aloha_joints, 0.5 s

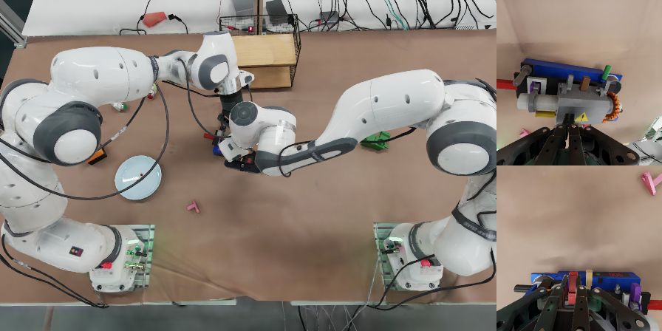R joints 30 35 36 -104 -31 129 -85, 301 44 112, 3 -1 -100, 21 98 0, 14. L joints -19 30 -23 -101 -15 113 -31, 389 81 156, -45 -13 -88, 1 -99 15, 0. Camera -57 34 1055, 33 2 -94, -1 -100 -2
[-0.335, 0.516, -0.402, -1.765, -0.258, 1.979, -0.538, 0.00, 0.525, 0.615, 0.635, -1.810, -0.543, 2.244, -1.478, 0.17]

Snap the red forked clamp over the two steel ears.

[-0.333, 0.517, -0.402, -1.777, -0.259, 1.990, -0.529, 0.00, 0.510, 0.615, 0.627, -1.803, -0.540, 2.244, -1.504, 0.00]
